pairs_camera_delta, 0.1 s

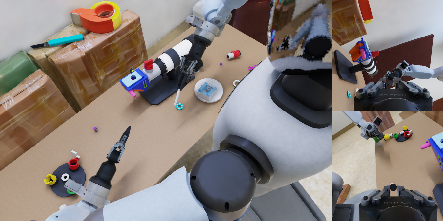R 51 -85 966, -41 90 14, -55 -37 75, 17. L -122 62 856, 40 -85 34, 22 -27 -94, 19. Camera 1415, 0 -51 -86

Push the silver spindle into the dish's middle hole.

R: position x=+9 y=-3 z=+3 rotation rx=+2.8 ry=-0.3 rz=-1.6 grip=-17 | L: position x=+0 y=+0 z=+0 rotation rx=-0.1 ry=+0.0 rz=+0.0 grip=-1
